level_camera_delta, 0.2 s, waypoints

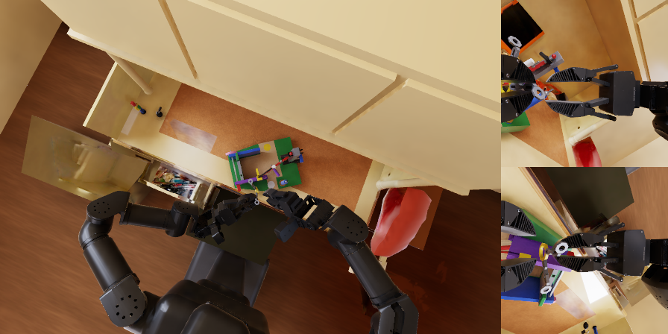R 72 946 -3, -60 76 24, -43 -56 71, 28. L 17 964 -11, 88 -7 46, 43 54 -72, 9. Camera 1126, 0 99 12, 100 0 0

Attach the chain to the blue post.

R502500500500500500499 L502504500500499499491
